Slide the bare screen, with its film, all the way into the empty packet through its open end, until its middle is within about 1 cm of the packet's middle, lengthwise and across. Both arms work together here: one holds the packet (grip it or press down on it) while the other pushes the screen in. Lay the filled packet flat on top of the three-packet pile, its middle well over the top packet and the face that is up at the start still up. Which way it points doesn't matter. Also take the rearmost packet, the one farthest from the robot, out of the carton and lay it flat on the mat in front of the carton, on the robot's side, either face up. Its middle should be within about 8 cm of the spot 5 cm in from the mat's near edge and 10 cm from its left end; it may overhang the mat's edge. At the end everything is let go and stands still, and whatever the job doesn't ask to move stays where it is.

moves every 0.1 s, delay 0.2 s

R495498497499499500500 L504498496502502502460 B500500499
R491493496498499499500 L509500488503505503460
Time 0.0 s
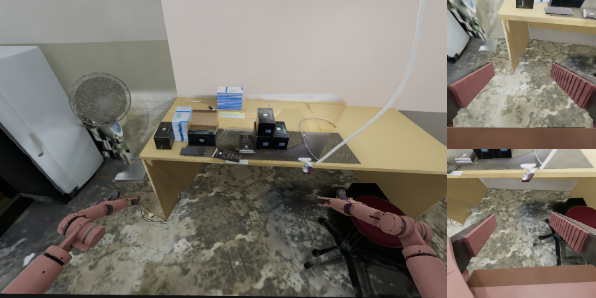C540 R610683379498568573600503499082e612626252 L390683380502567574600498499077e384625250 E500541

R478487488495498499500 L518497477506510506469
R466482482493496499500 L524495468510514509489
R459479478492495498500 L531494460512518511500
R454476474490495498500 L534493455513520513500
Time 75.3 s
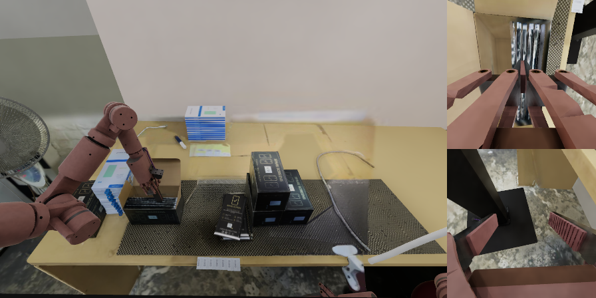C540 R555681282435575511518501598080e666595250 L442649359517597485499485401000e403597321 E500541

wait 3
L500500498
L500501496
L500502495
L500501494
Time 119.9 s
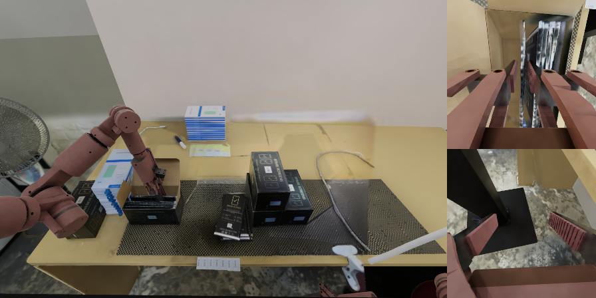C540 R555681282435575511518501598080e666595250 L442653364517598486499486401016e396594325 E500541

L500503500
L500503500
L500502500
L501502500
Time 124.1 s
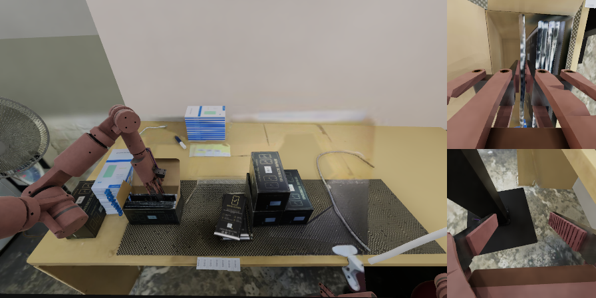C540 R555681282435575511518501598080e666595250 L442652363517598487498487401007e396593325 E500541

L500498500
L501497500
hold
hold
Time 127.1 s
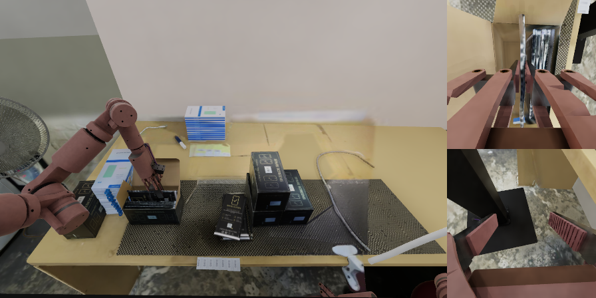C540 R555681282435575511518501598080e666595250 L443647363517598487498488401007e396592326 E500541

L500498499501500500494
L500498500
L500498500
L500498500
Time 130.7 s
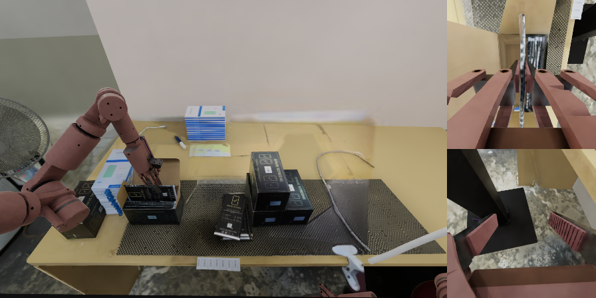C540 R555681282435575511518501598080e666595250 L443638363517598492498493400007e397591326 E500541

hold
L500499500
L500498499
L500498500501500500494
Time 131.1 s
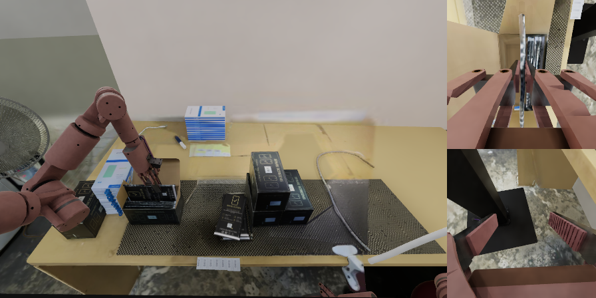C540 R555681282435575511518501598080e666595250 L443638363517598492498493400007e397591326 E500541

L501498500
L500498500
L500497500
L500498499
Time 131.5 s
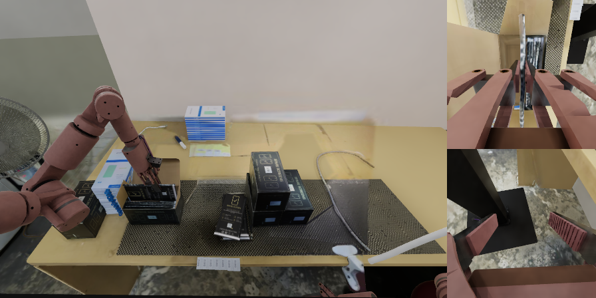C540 R555681282435575511518501598080e666595250 L443637362517598493498493400007e397590326 E500541

L500498500
L500498500501500500494
L500497500
L500497500
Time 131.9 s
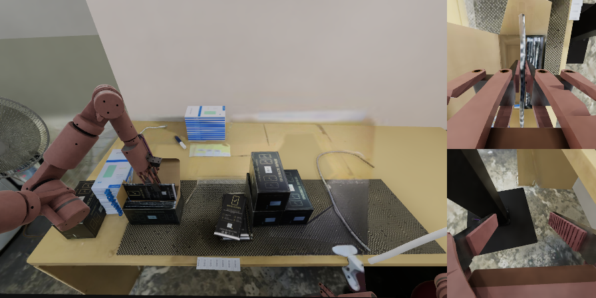C540 R555681282435575511518501598080e666595250 L443636363517598494498494400007e397590327 E500541

L500498500
L500498500
L500498500
L500498499
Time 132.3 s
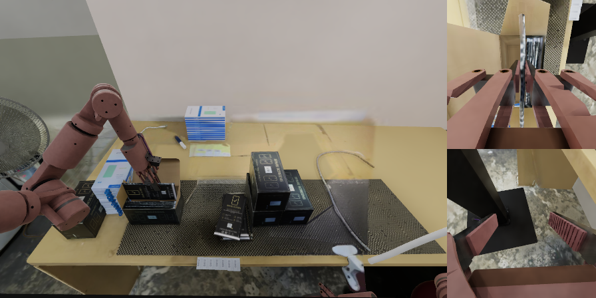C540 R555681282435575511518501598080e666595250 L443635362517598494498494400007e397590327 E500541

L501497499501500500494
L501497500
L500498500
hold
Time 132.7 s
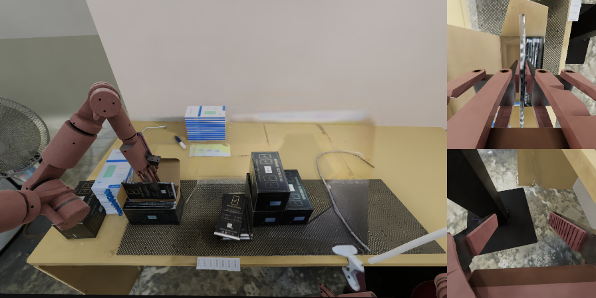C540 R555681282435575511518501598080e666595250 L443634362517598495498495400007e397590327 E500541

L500499500
L500498500
L500497500
L500497500501500500494
L500498500
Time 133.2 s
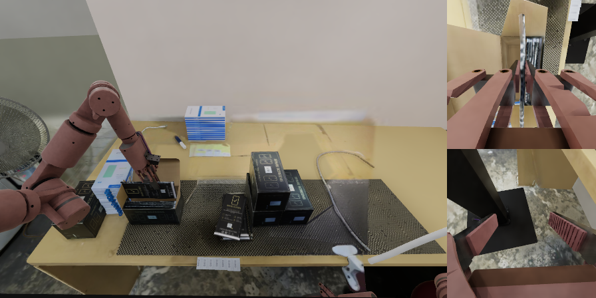C540 R555681282435575511518501598080e666595250 L443633362517598495498496400007e397589327 E500541

L500498499
L500498499e495497502
L500498500e494497502
L499497501
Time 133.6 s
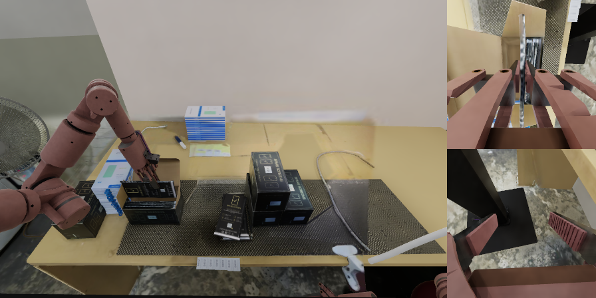C540 R555681282435575511518501598080e666595250 L443632362517598496498496400007e397589327 E500541

L500497500
L500498500501500500494
L500498500
L500498499
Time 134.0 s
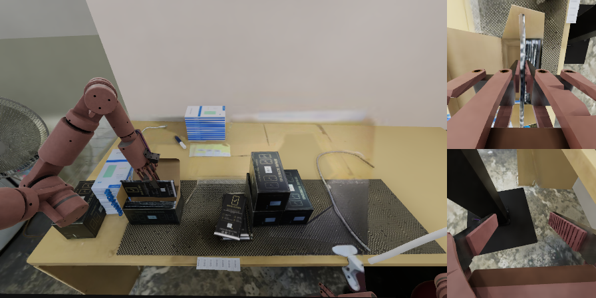C540 R555681282435575511518501598080e666595250 L443631362517598496498497400007e396588328 E500541

L500498500
L500498500
L500497500
L500497500501500500494
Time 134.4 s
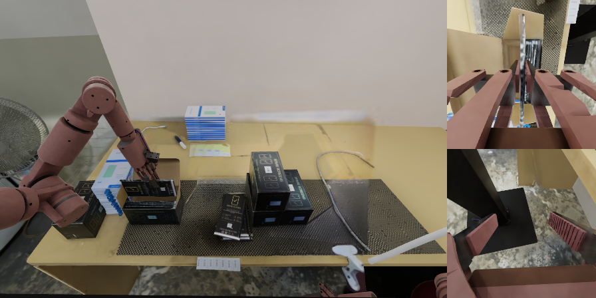C540 R555681282435575511518501598080e666595250 L443630362517598497498497400007e396588328 E500541

L500498500e494497502
L500499499e493497502
L499498500
L499498500
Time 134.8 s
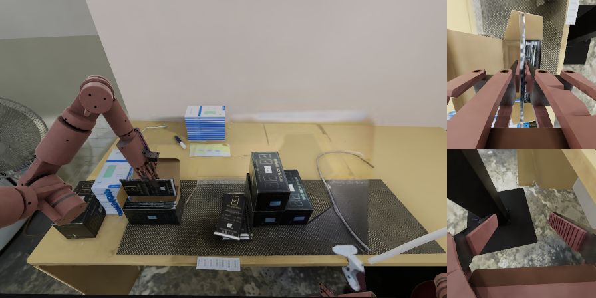C540 R555681282435575511518501598080e666595250 L443629362517598497498498400007e395587328 E500541

L500498500
L500498500
L500497500
L500497500501500500494
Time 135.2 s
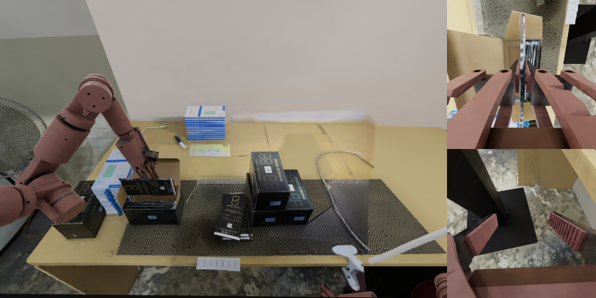C540 R555681282435575511518501598080e666595250 L443628362517598498498498400007e394586329 E500541

L500498499
L500498499
L500498500
L500498500e495496502
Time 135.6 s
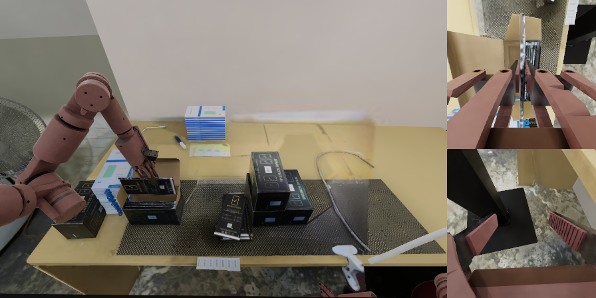C540 R555681282435575511518501598080e666595250 L443627362517598498498499400007e394586329 E500541

L500497500e494496502
L499497500501500501494
L500498500
L500498500
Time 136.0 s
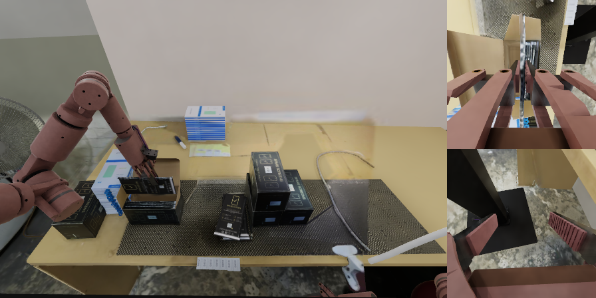C540 R555681282435575511518501598080e666595250 L443626361517599499498499400007e393585330 E500541

L500498500
L500497500
L500497499
L500498500501500500494
